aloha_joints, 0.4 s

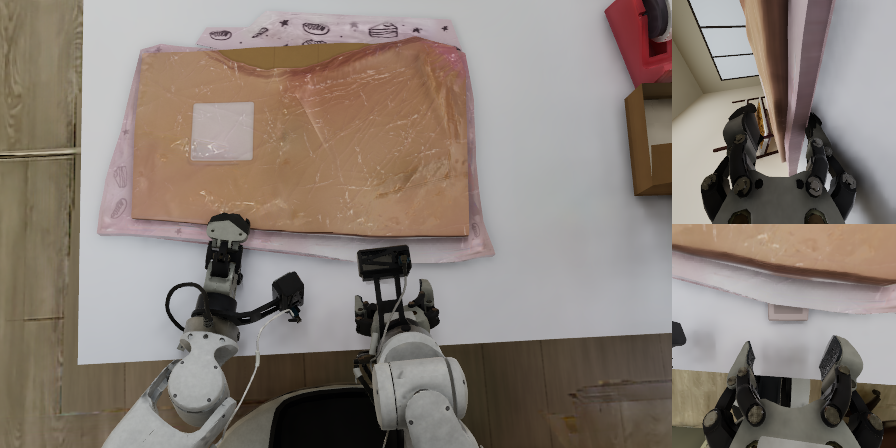R joints -104 -96 64 -125 -111 15 73, 326 -93 45, 55 3 -83, 5 -100 0, 93. L joints 88 -64 -49 -99 155 0 -28, 441 134 37, 93 -20 -30, -29 6 -95, 62. Camera 231 -6 1131, 19 -1 -98, -7 -100 0
[1.533, -1.109, -0.864, -1.723, 2.707, -0.008, -0.497, 0.52, -1.818, -1.679, 1.122, -2.173, -1.939, 0.257, 1.281, 0.77]

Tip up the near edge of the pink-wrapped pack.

[1.507, -1.126, -0.865, -1.696, 2.701, -0.021, -0.486, 0.52, -1.818, -1.679, 1.122, -2.173, -1.939, 0.257, 1.281, 0.77]
